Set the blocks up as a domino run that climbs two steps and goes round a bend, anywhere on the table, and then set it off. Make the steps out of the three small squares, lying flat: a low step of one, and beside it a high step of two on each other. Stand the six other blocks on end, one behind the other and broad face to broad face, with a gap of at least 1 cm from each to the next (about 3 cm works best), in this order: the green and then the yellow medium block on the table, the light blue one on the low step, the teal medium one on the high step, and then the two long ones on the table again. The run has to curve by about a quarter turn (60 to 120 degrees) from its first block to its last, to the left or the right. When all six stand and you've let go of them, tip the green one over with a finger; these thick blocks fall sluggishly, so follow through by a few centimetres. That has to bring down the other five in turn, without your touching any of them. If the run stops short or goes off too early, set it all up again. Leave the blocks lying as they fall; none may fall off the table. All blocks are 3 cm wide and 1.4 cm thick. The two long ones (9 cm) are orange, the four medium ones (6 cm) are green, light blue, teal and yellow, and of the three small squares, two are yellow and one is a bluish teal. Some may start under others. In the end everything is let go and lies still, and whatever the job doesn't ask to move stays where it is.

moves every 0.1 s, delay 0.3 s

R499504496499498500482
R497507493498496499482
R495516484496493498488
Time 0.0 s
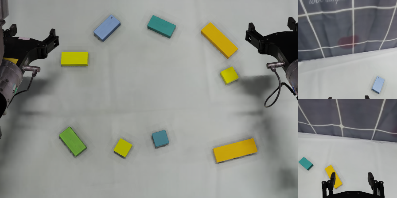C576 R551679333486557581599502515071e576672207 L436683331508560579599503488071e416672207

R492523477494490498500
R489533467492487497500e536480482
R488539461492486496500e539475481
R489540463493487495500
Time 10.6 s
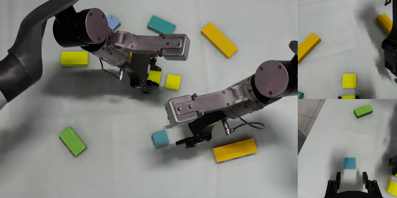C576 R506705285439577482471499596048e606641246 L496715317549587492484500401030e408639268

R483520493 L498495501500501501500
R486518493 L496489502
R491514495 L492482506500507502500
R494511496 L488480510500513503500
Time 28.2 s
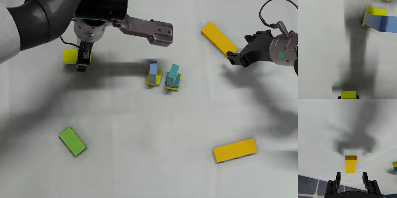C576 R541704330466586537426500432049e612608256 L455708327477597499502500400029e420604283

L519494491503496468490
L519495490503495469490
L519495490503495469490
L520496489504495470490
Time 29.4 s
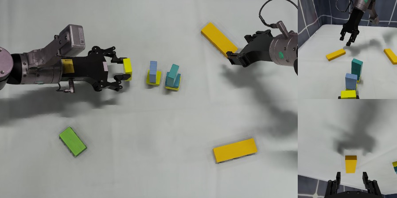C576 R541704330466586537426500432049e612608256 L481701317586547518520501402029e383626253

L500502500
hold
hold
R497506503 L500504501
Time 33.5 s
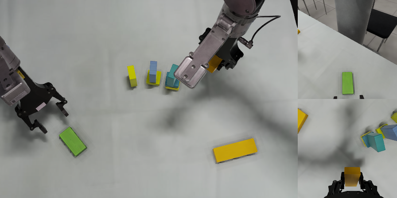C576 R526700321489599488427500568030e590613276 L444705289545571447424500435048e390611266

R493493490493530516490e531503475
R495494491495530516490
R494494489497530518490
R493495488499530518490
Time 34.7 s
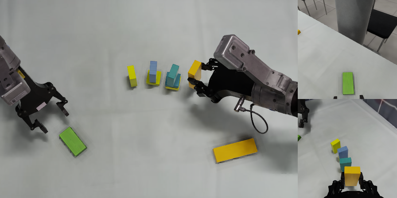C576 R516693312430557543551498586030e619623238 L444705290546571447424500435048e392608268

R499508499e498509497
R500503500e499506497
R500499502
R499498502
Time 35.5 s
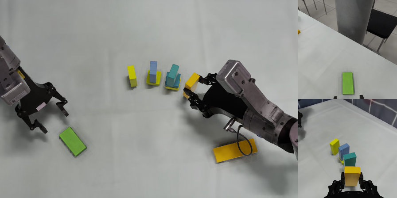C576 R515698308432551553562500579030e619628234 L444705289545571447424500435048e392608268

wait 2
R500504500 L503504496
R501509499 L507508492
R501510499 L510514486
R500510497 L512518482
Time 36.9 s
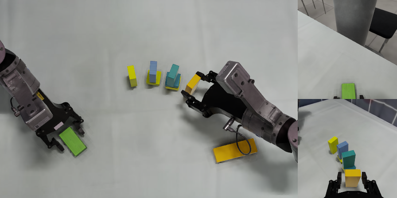C576 R515701309432550554562500578046e618629234 L451715281545571446424500435042e393612268

L499500500500500500472
L499500500500499501472
R502495498
R505490496
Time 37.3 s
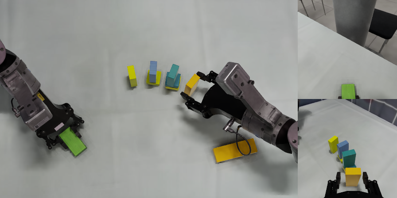C576 R515702309432550554562500578049e618629234 L451715281546571446423500436029e393614268

R509490492496497495500
R511491489493493490500
R510491489492489485500 L499494501501501500490
R510496487491487481500 L499489502502502501490
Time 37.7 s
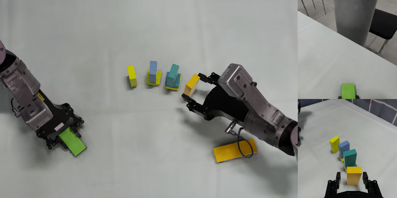C576 R516701306432552552561501579049e619627233 L451715281546571446424500435029e392613267

R509496487491485479500 L499484504505506504490
R508497486492483477500 L499481506509510507490
R505496486494482477500 L501482510515515509490
R504497484494482477500 L503485512518518511490
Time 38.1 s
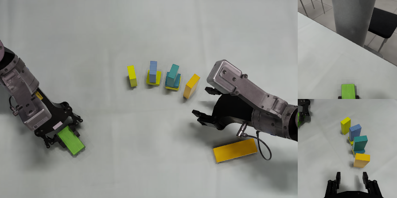C576 R521701298441575530547501588049e620622235 L450713281543573447422500437029e392611267

R504498484495482477500 L507486513521521510490
R504498485497481476500 L510488515524524509490
R504498486499482477500 L512490515524524507490
R504498487501483479500 L513491514524525505490
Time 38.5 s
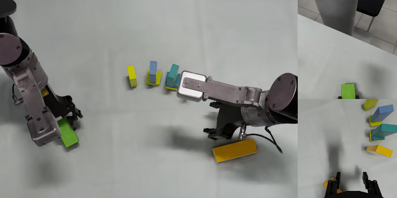C576 R525702290467594507523501597049e614621249 L449707286519589459410499457029e391602267

R507497486503482478500 L514492513523525503490
R511496490506480476500 L515493512523525501490e495501496
R510495492506482479500 L515495512522526498490e490507491
R507496492505485483500 L517497511520526496490
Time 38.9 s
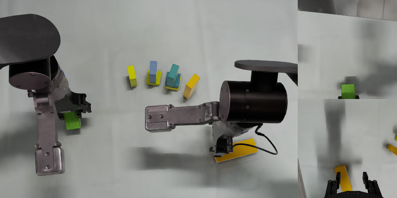C576 R526703281497600498498502600049e600610268 L453704294501600491400500492029e393596268

R505500493504491491500 L516498511519526494490
R504503494502496496500 L516499509518526493490
R503502496e486488501 L514500508517526491490e479515476
Re485483500 L515501508515526490490e478518473
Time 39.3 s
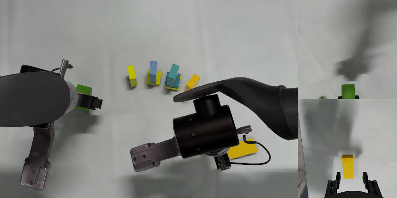C576 R529702276523597505477500597049e576590282 L459701302508596525405500531029e389597264

R501499504 L513503508512525489490
R501499503 L513504510511525488490
Re487484498 L508507509509520489490
Re483480497 L506510507506517491490e497516494
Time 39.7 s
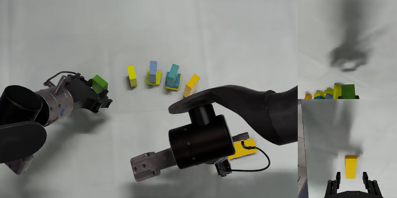C576 R529703274525597506475501597049e569586283 L467700307536584540426499567029e382602256

R501498505 L504513504503510495490e499518497
L501514503501503497490
L502508499
Re491490498 L501503500
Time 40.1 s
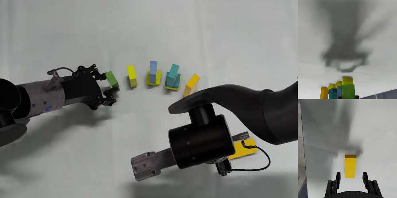C576 R530703274526596507474500597049e566582282 L472702310559572536449499586029e380605253

Re491490498
R501500502
hold
hold
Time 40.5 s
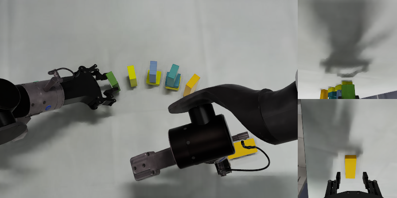C576 R529703274525597506475500597049e565581282 L472705310561571535451500587029e380608254

hold
hold
hold
hold
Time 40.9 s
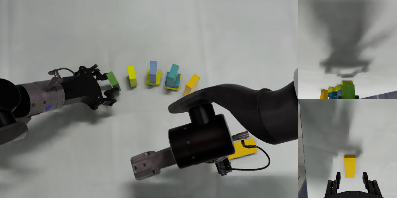C576 R530703274526596507475500597049e564580282 L473705310562571535451500587029e380608254

R502507500 L500505500
R504513500 L499509500
R507521499 L499510499
R508527499 L499509499
R508526498 L499506499
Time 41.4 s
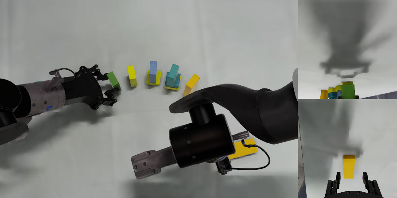C576 R530704275525596507475499597049e563581282 L473706310562571535451500587029e380609254

R506522497 L498504499e498507496
R503516498 L499502500500500500520e498506495
R502512498e507516502 L498502500500500500520
R501506498500499500460e508511501 L498501500500500500517
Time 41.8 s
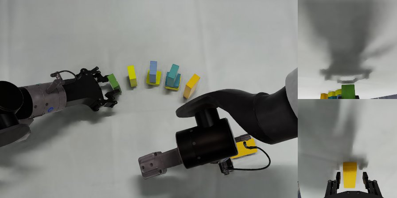C576 R533714276525596507475499597049e563587284 L473709310562571534452500588029e381610255

R500502496499500501460
R499500498499500501464
R499500498499500501471
R499500498500500500471
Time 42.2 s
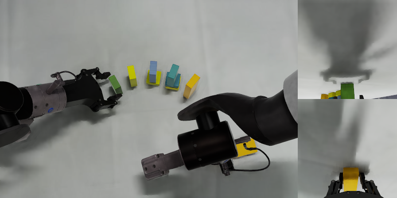C576 R534717276526596508474499597033e564592285 L473709310562570534452500588048e380611254

R499500498500500500471
R499500498 L495497497
L490494494
L487498492500500500460
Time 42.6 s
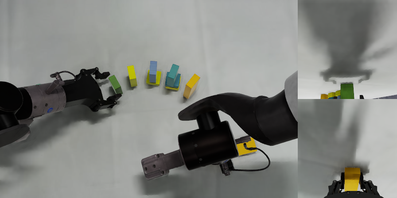C576 R534717276525596508474499597030e564592285 L472709310562570534452500588048e380611254

L486503491500500500460
R500495499500501501490 L492503494500500500465
R499489500 L498501497500500500484
R496482504499505505490
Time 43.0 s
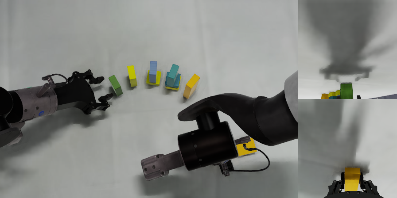C576 R533717275525596507474500597030e565592285 L468708308562570535451500587026e378610250

R493478505498509509490
R491478509498514515490e551490483
R489480510498518520490e563499477
R489483512499521523490
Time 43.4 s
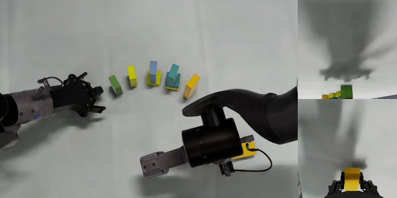C576 R532713274520598504479501598030e570589283 L467709307562570535451500587000e377610249

R488484514500522525490
R490486515503523525490e567529454
R492488516504523525490e563538448
R491491512505523526490
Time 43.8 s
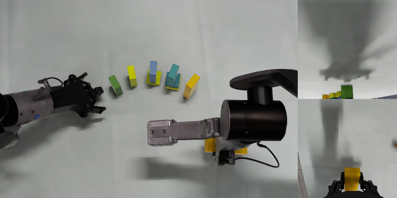C576 R526705278490600500504500600030e593588272 L467709307562570535451500587000e377610249

R493491514507523525490
R495492512509521524490 Le499504497
R497494513511521523490e521526458 Le499504497
R498496511512521523490e514527468
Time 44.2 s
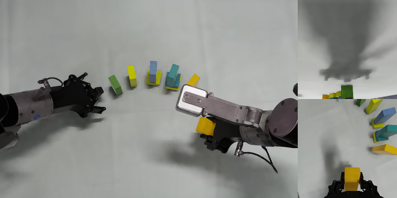C576 R521699286457588519536498593030e614599253 L467709307562570535451500587000e377610249

R500497511513520523490
R503501509514518520490
R505504509514518518490
R504509505512514514490
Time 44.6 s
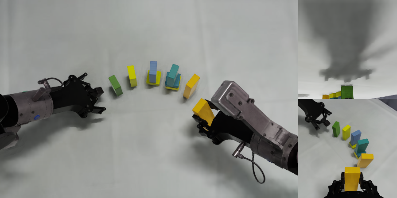C576 R519693294439561551563498578030e621609239 L467709307562570535451500587000e377611248

R504513503510511510490e487535509
R504516502506506505490e491526503
R503519499
R502511501
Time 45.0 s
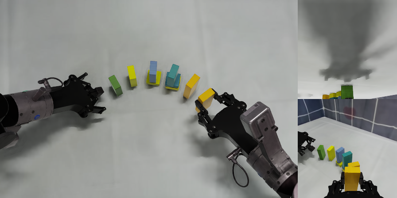C576 R521692300443531576580499560030e618619243 L467709307562570535451500587000e377611248

R501504501
hold
hold
hold
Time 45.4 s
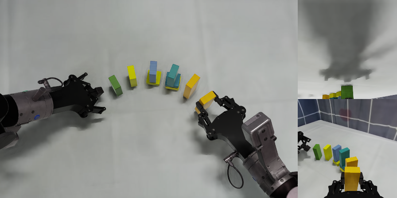C576 R521697300445527579582500557030e615626244 L467709307562570535451500587000e377611248

R501505501
R500509500
R500510500
R500508500
R500505500
R500503500
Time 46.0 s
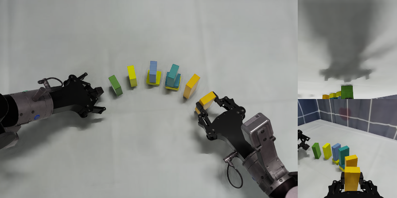C576 R522699300445527579582500557030e615627244 L467709307562570535451500587000e377611248

R500502501500500501520
R500501501500500501520
R500501500500500500517
hold
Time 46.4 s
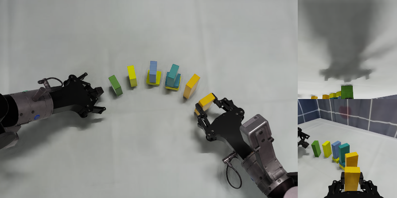C576 R522701300445527579582500557031e614628245 L467709307562570535451500587000e377611248

hold
hold
hold
R502495498
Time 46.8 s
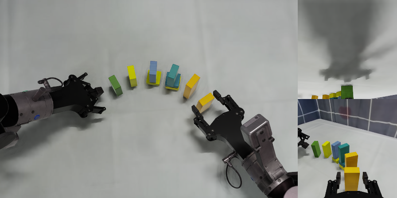C576 R522701300445526579582501557049e614628245 L467709307562570535451500587000e377611248

R504489495
R512480493
R519474492
R534471496
R545470501
R549474506
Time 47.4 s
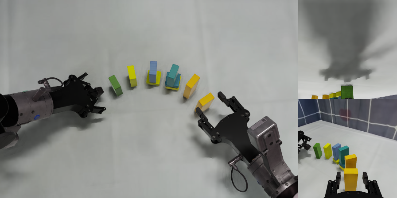C576 R524696298444526579582501558049e617623240 L467709307562570535451500587000e377611248

R545478508
R528487506
R514493505
R510494503
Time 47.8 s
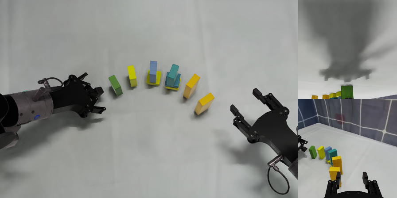C576 R541686297444527578581501558049e625610224 L467709307562570535451500587000e377611248

R515494504
R516496507
R514498508
R508498505
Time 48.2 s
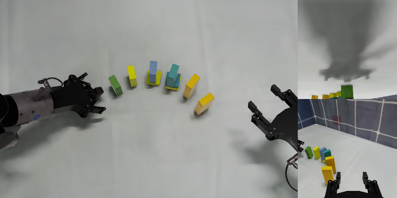C576 R547683298444527578582501558049e626605217 L467709307562570535451500587000e377611248

R504498502
hold
hold
hold
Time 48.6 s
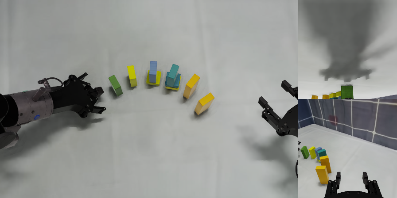C576 R551683300444527579582501557049e626604215 L467709307562570535451500587000e377611248

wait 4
L504500503
L509500505
L514500508
L516500509
L518500509
L519500509
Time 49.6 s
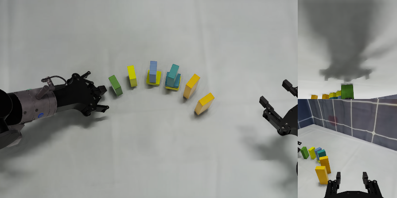C576 R552682300445526579582500557049e626604214 L469709308562570535451500587000e378612250

L517500509
L515500508
L511501506
L507500504
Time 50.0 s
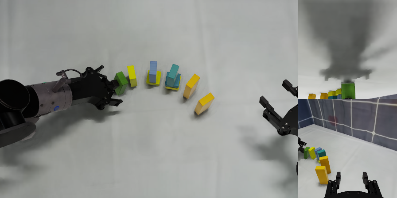C576 R552682300445526579582500557049e626604214 L476709311562570535452500587000e382613255

L499494500
L494487497
L487475493
L482467490
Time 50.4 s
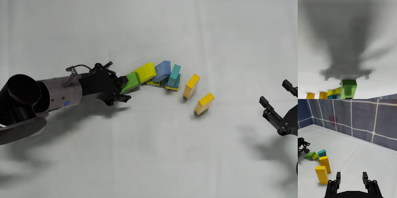C576 R552682300445526579582500557049e626604214 L480709313562570534452500588000e383613258

L479463490501500500540
L479462491501500500540
L484470494501499500540
L490479497501499500540
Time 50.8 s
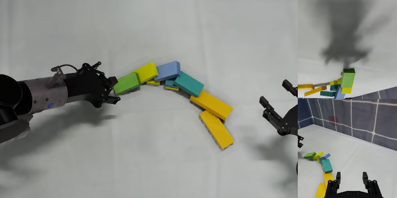C576 R552682300445526579582500557049e626604214 L474698309562571534452500588005e378609250

L496489498500500500529
L498495501500500500515
L500499501
hold
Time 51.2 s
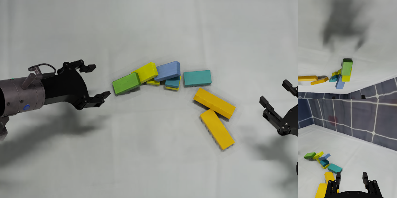C576 R552682300445526579582500557049e626604214 L468688307562571534452500587061e373605240

hold
hold
hold
hold
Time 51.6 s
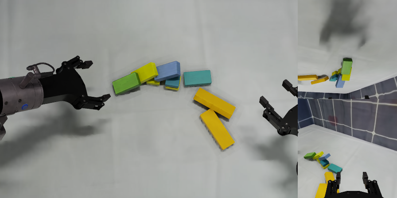C576 R552682300445526579582500557049e626604214 L468688307562571534452500588070e373604239

hold
hold
hold
hold
